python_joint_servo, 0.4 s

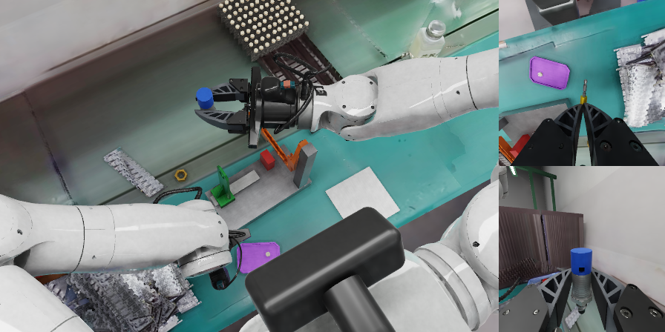R joints -8 -27 -34 -110 69 -35 4, 426 -41 302, 51 86 -2, 86 -51 -1, 24. L joints -6 -69 48 -122 25 11 -46, 248 50 87, 12 -9 -99, 18 98 -7, 9. Camera 37 84 1071, 31 -17 -93, -48 -88 0
right.servo_j([-0.143, -0.469, -0.601, -1.915, 1.201, -0.610, 0.062])
right.gripper.move(0.024)
left.servo_j([-0.103, -1.200, 0.833, -2.138, 0.439, 0.199, -0.805])
left.gripper.move(0.009)

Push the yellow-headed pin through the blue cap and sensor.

right.servo_j([-0.117, -0.430, -0.622, -1.869, 1.238, -0.639, 0.372])
right.gripper.move(0.000)
left.servo_j([-0.456, -1.022, 0.898, -2.294, 0.934, -0.318, -0.448])
left.gripper.move(0.000)
